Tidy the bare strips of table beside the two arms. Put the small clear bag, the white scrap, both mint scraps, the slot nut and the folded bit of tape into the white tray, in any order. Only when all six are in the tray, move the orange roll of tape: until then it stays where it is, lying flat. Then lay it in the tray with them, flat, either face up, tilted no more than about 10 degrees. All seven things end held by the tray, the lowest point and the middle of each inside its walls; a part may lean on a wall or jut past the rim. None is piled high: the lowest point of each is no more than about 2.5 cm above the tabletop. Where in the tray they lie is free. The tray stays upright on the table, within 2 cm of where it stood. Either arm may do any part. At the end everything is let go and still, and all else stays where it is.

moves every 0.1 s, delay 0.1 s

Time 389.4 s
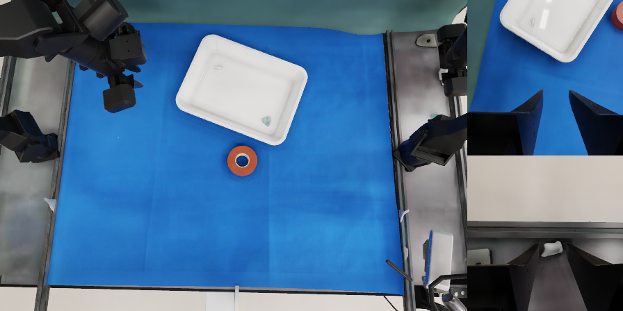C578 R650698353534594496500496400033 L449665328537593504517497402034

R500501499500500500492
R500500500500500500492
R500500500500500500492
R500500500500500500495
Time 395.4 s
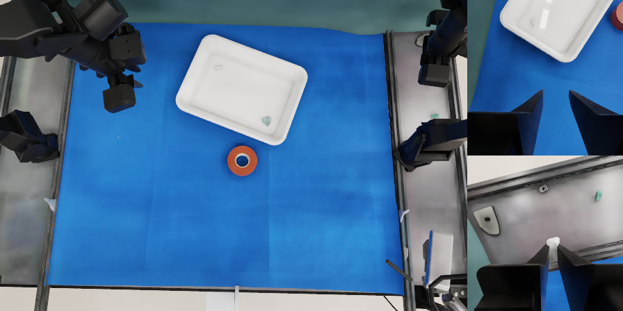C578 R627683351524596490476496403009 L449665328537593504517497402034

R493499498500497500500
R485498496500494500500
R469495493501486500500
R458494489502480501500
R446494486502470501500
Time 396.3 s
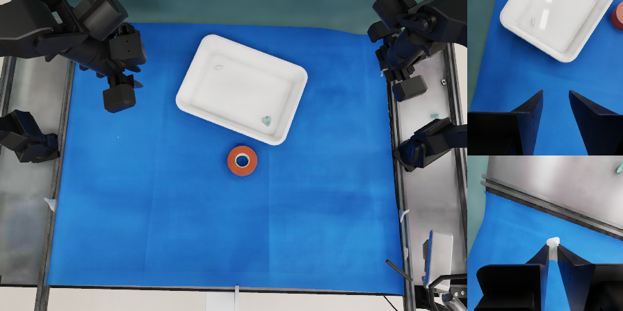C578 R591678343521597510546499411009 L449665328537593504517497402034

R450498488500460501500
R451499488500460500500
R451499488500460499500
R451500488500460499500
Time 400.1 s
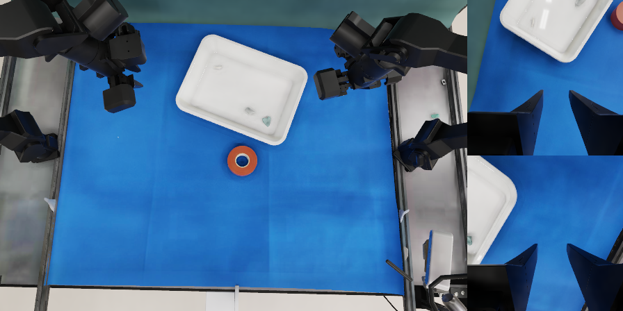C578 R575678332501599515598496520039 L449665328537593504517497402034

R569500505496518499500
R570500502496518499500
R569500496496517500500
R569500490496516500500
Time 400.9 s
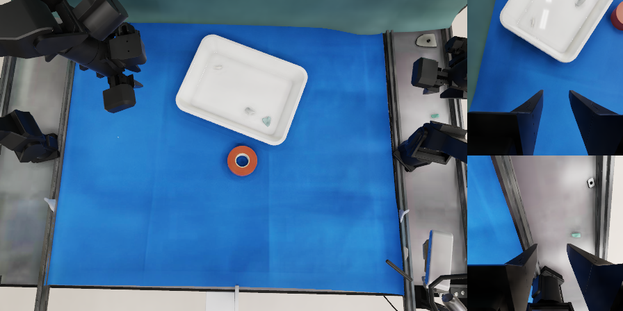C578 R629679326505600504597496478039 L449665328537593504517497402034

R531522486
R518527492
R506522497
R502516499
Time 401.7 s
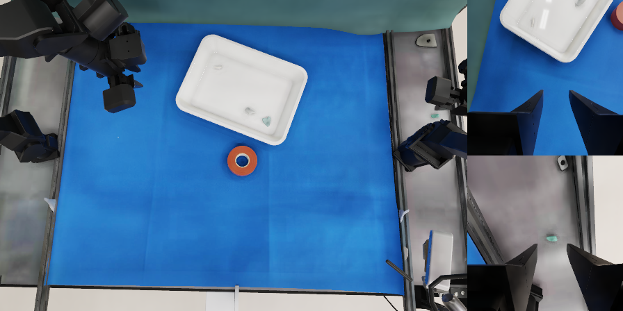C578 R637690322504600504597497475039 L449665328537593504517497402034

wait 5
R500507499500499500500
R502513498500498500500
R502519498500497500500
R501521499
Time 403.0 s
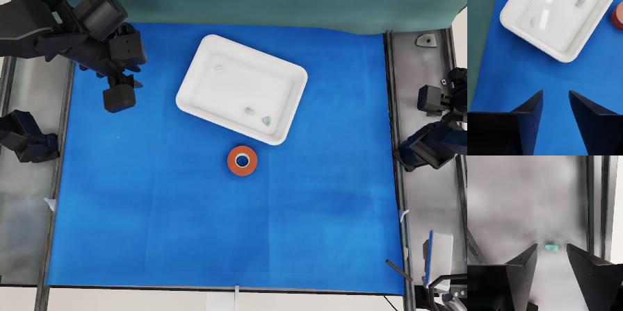C578 R638699321504600504598497479039 L449665328537593504517497402034

R500503500500500500495
R500502500500500500495
R500502500500500500492
R499501499500500500492
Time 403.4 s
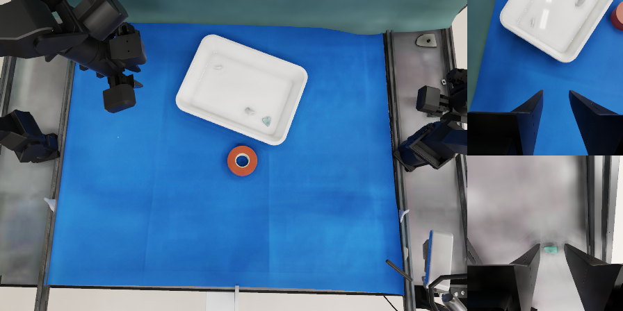C578 R638700321505600504598496479031 L449665328537593504517497402034

R499501499500500500492
R498501500500500501492
R499501500500500501495
R499499500500500501492
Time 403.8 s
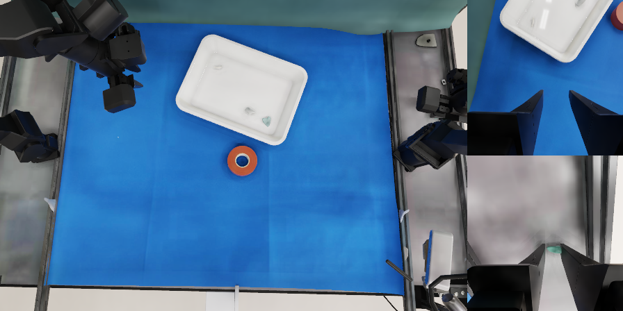C578 R638700321505600504598496479016 L449665328537593504517497402034

R500493500501500500494
R500489499500500500494
R498478501500500500495
R496469503500500500495
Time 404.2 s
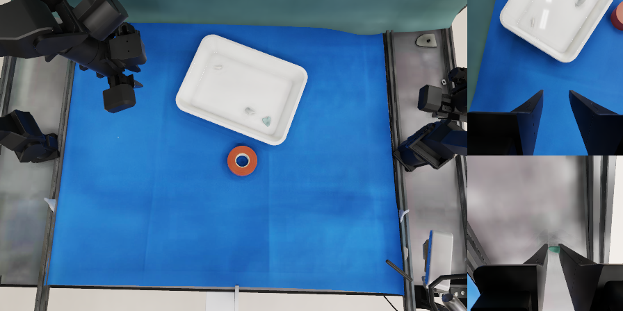C578 R638695322504600505598497479011 L449665328537593504517497402034

R488467509501500499495
R480470513500500499495
R481480512500500499506
R486489509
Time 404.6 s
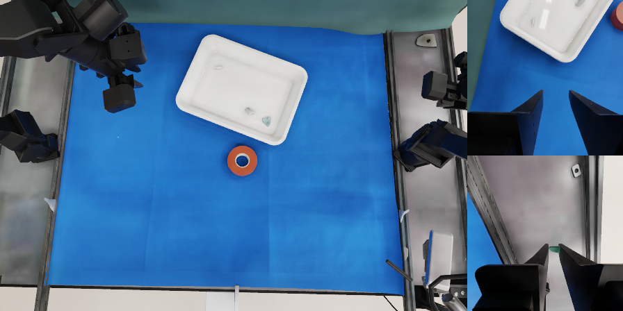C578 R631684325503600504598497479011 L449665328537593504517497402034

R494496504
R499498502
hold
hold
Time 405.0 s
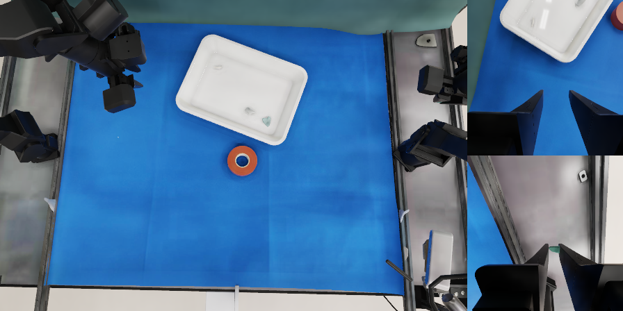C578 R629683326504600504598497479011 L449665328537593504517497402034

hold
R495495503
R489491505501498500500
R474487511501495500500
R463485516501493500500
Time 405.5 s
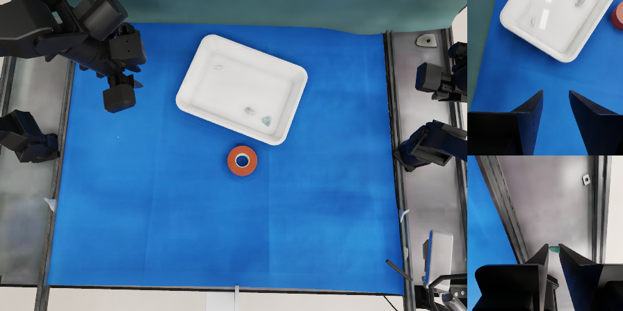C578 R624680328504600505599497483011 L449665328537593504517497402034

R447490519501489500500
R439496519501487500500
R432499511501483500500
R432499505502483500500
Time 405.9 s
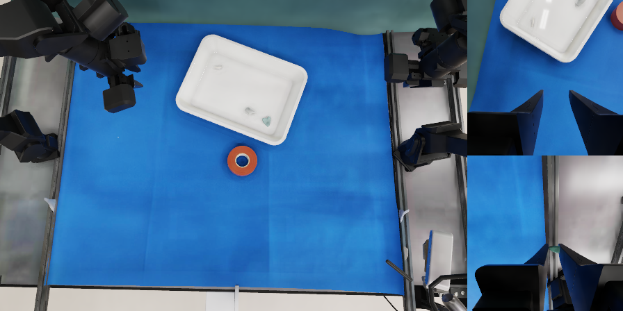C578 R601678334504600506600496500011 L449665328537593504517497402034

R430500498501481501500
R430500496501481501500
R430500494502481501500
R431500493502481501500
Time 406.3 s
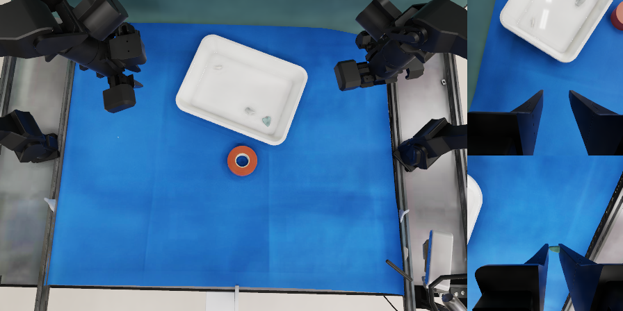C578 R573678332501600508596496528011 L449665328537593504517497402034

R431500492501482501500
R431501491501483500500
R432506492501485500500
R433510492501487501500
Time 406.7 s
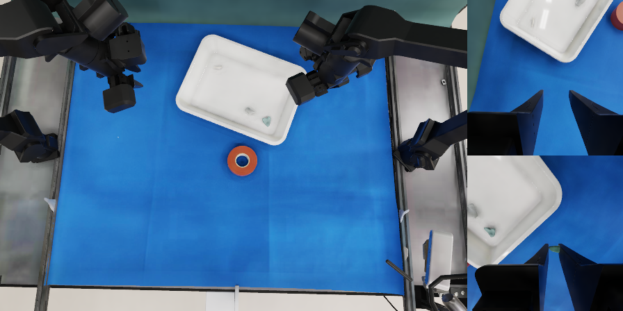C578 R545679328499600510586496550011 L449665328537593504517497402034

R444520494501491501500
R455528495501495501500
R475532497
R488531499
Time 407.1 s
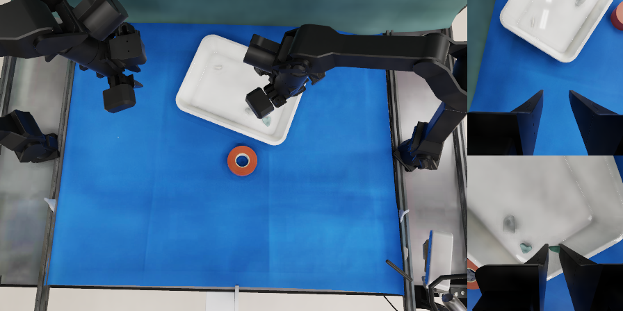C578 R527690326497599510582496558011 L449665328537593504517497402034

R497524500
R499517500
R500508500500500500528
R501504500500500500528
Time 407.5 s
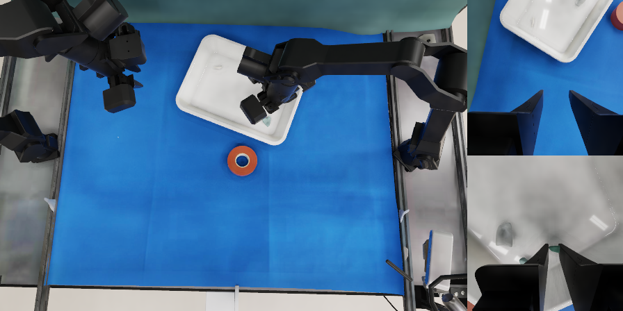C578 R527697326497599510582496557021 L449665328537593504517497402034

R500501500500500500517
R500500501
hold
hold
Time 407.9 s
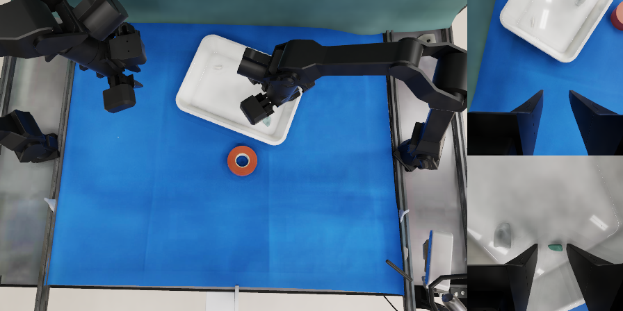C578 R527698326497599510582496557038 L449665328537593504517497402034

hold
R500491500
R500482500
R510467502501505501500
R521458503501509501500
R544464508502519501500
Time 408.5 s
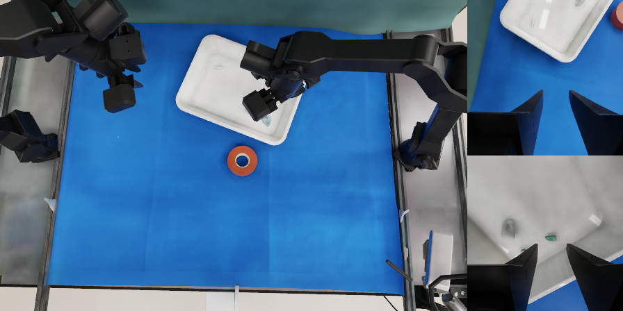C578 R531686326497599511585497553038 L449665328537593504517497402034

R562474511503527501500
R572487512505536501500
R573494512505539502500
R573499512506541502500
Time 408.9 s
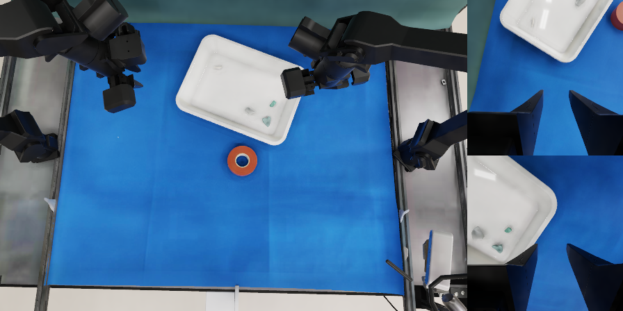C578 R557678332502598517599496509038 L449665328537593504517497402034

R570500512506542502500
R568500511507542501500
R567500511507543500500
R568500511506543499500
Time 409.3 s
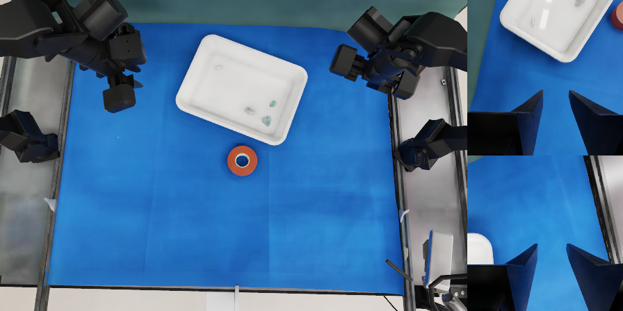C578 R582678338511597522591499459038 L449665328537593504517497402034

R569500510505542498500
R571499510505542496500
R573500510504542494500
R574501510502539494495
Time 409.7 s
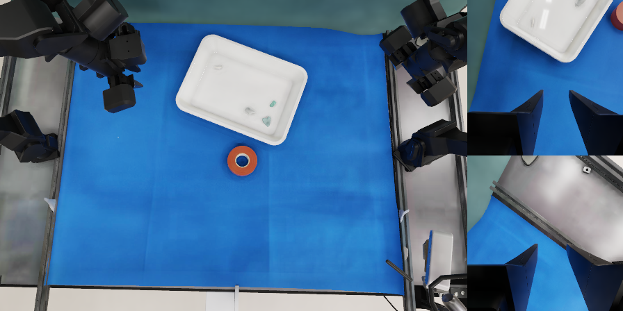C578 R615677343530594517546501411038 L449665328537593504517497402034

R575502511500536494495
R568507510499527496500
R561511509498521496500
R543518507498511498500
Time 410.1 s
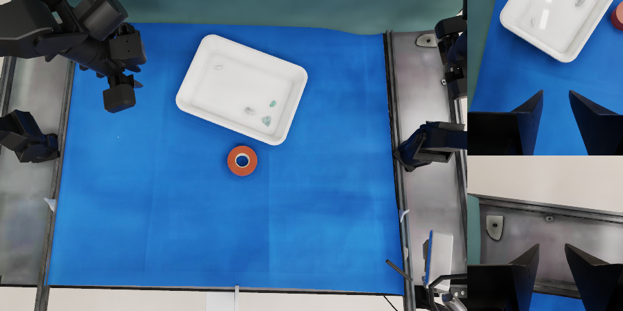C578 R643680347540592501507498400034 L449665328537593504517497402034

R529524504497504499500
R513522502
R504517501
R500509500
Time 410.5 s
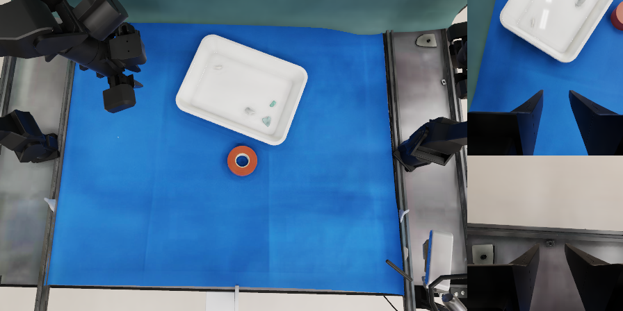C578 R651688348540591497504496400033 L449665328537593504517497402034

R500503499
hold
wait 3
R500507500500498502500
R500514500500496503500
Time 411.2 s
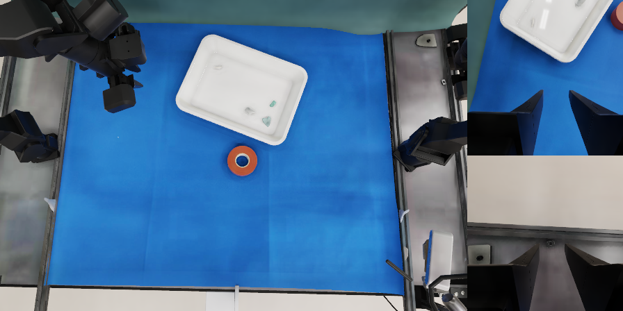C578 R651690348540592498504496400033 L449665328537593504517497402034

R500519500500496504500
R500521500500497504500
R500517500
R500511500
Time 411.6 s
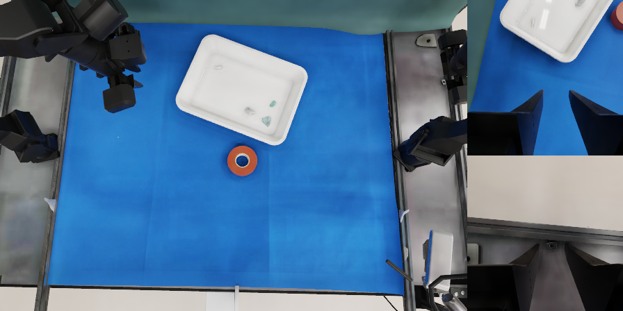C578 R651697348535594500508496400033 L449665328537593504517497402034

R500506500
R500504500
R500503500500500500495
R499503499499499500495
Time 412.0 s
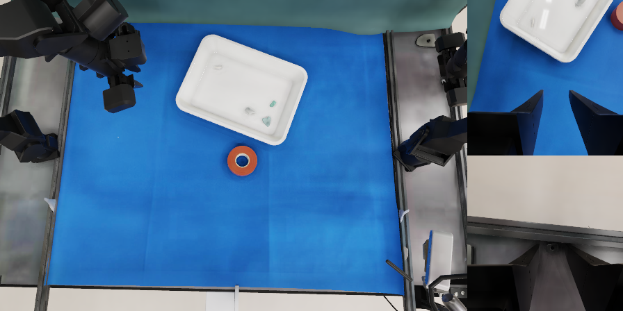C578 R650699348536593499509496400031 L449665328537593504517497402034

R499503499499500500492
R500502500500500500492
R500501499500500500492
R499500499500501501492
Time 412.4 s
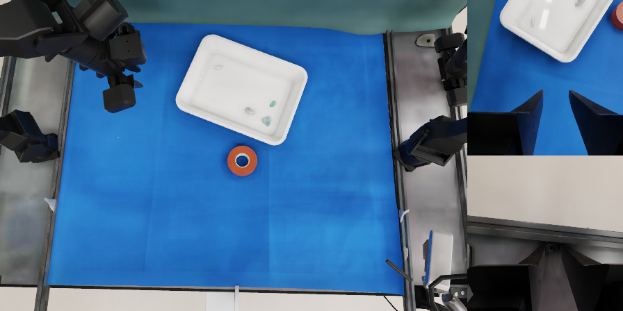C578 R650699348536593499510495401017 L449665328537593504517497402034

R501499498501502501493
R501498499500501500494
R500494500500500500495
R500490500500500500495
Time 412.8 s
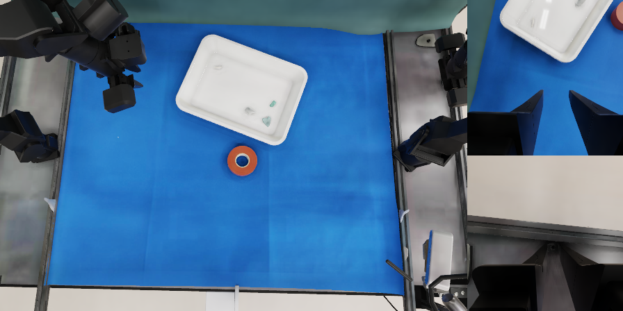C578 R650698348535593499509496401013 L449665328537593504517497402034

R498479499500500500495
R495470500500500500506
R485467500
R475470497
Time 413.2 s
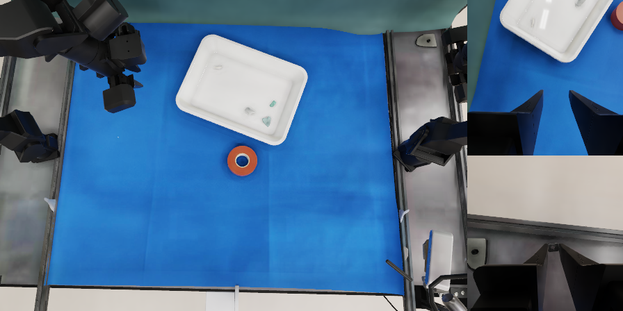C578 R648688348535593499509495401013 L449665328537593504517497402034

R477480499
R483490498
R492497499
R497499500
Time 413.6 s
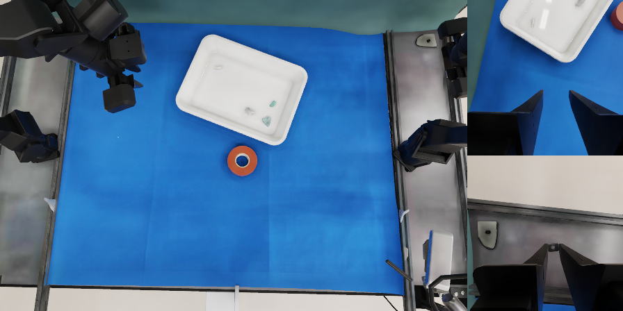C578 R641682347536593499509495401013 L449665328537593504517497402034

hold
hold
hold
R492498500501497500500
R484497499501495500500
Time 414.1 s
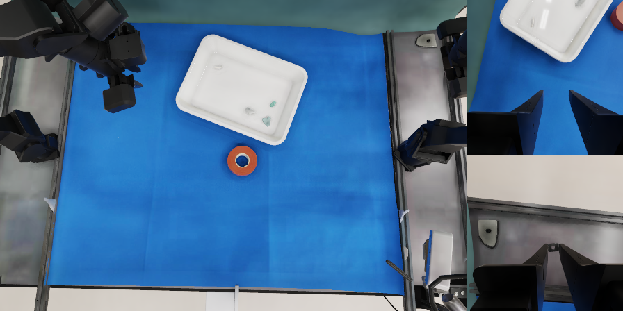C578 R640682347536593500510496401013 L449665328537593504517497402034

R466495497502487501500
R452493496503481501500
R438493495503470502500
R431494494502463502500
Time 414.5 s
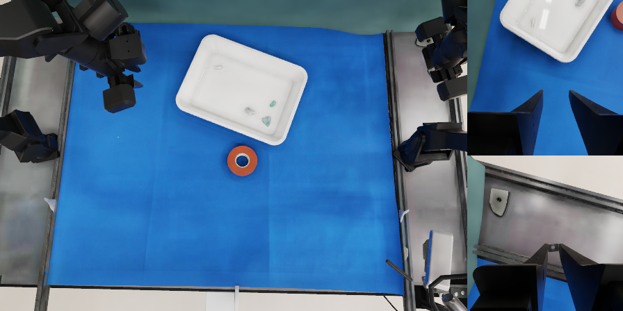C578 R621679346533593513535500406013 L449665328537593504517497402034

R430495494501459501500
R433497494501459501500
R436498495500459501500
R436498495500458500500
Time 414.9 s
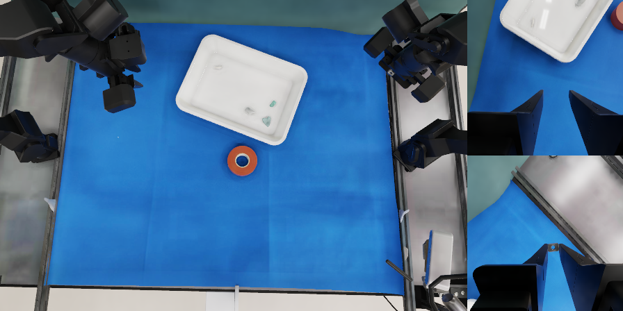C578 R596678344521594528576502435013 L449665328537593504517497402034

R436499495500457498500
R436500495500458498500
R432500495500458497500
R430500494500459497500
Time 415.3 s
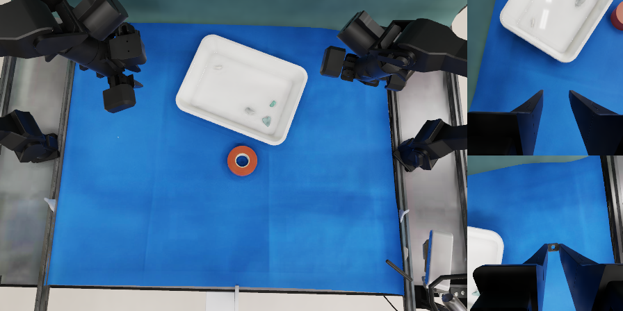C578 R566678341502594535600499496013 L449665328537593504517497402034

R429505493501462497500
R429509493501465497500
R438519495502476498500
R448527496501485499500
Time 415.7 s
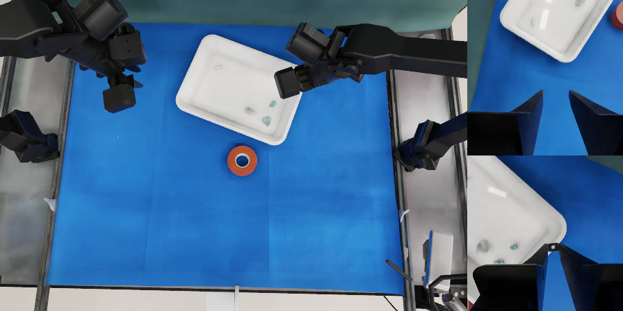C578 R538682336488593533590496544013 L449665328537593504517497402034

R470533497500493500500
R486534498
R497527500
R499519500
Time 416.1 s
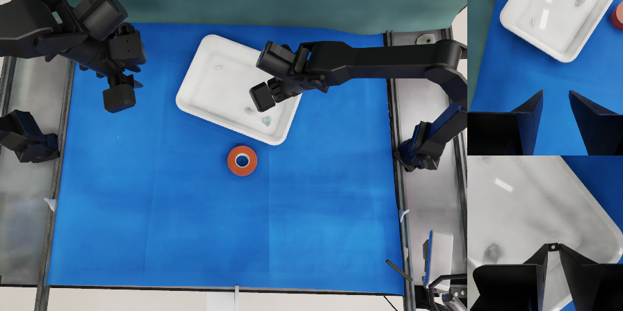C578 R530695336487593533588496548013 L449665328537593504517497402034

R500509500500500500521
R500505499500500500521
R500501499500500500512
hold
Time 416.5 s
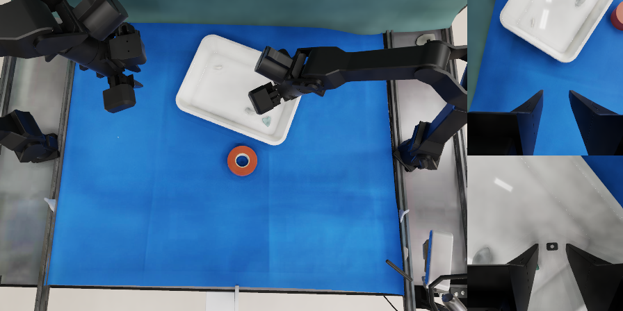C578 R530697336486593533588496548033 L449665328537593504517497402034

hold
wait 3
R500493500
R500484500
R507470503499501501500
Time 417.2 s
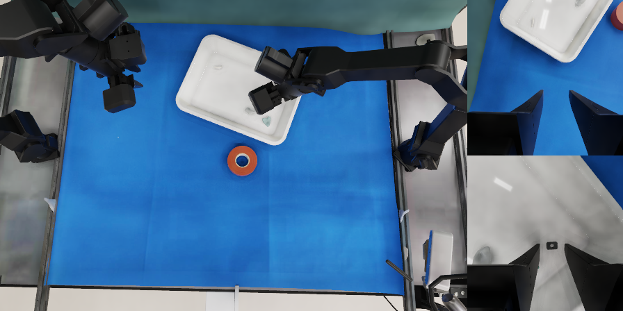C578 R530695336487594533588496548033 L449665328537593504517497402034

R515460506
R535463514500503502500
R551471520500505503500
R563485523500507503508
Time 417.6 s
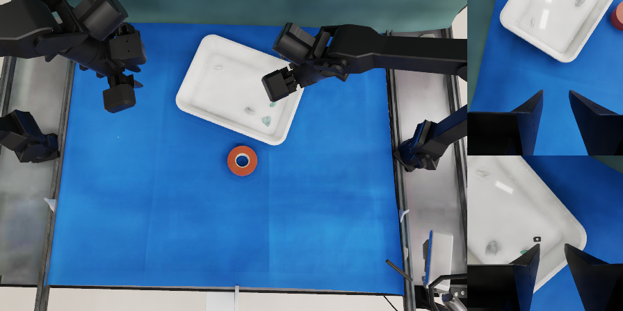C578 R543680341486593533590498544033 L449665328537593504517497402034

R565492523500507504508
R566498524502508504511
R565499525503508505506
R564500525504508504511
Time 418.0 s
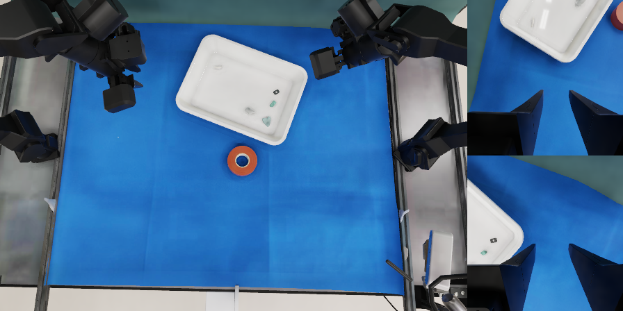C578 R569678351484592537594503533049 L449665328537593504517497402034

R565499525505509504506
R566499524506509503511
R566499525507509502506
R565499525507509500511
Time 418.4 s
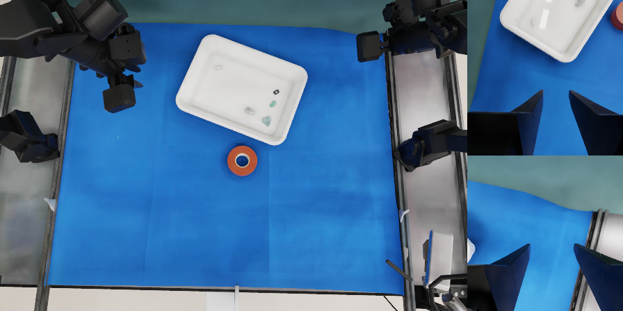C578 R595678362485588545598506521063 L449665328537593504517497402034

R565499525508509499507
R565501525507509498507
R565504524507508497500
R557507522505506496500
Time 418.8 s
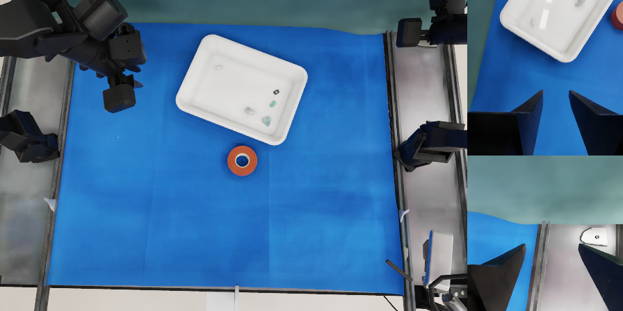C578 R621678372493583555600503509071 L449665328537593504517497402034

R551510519504505496500
R535517514502502496500
R523522509501501497500
R509520504
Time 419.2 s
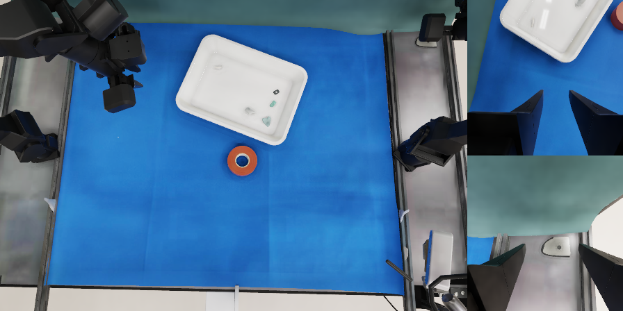C578 R637685378499581558600497505071 L449665328537593504517497402034

R503515501
R500508500
R500502500
hold
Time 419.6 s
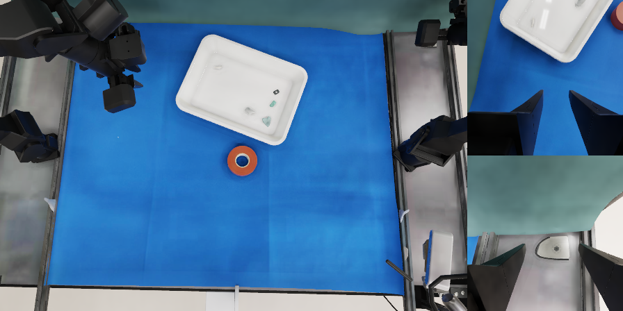C578 R637689378500581558600497505071 L449665328537593504517497402034

hold
R501506500501501500500
R501513500501502500500
R501519500500502500500
R502520500500503500500
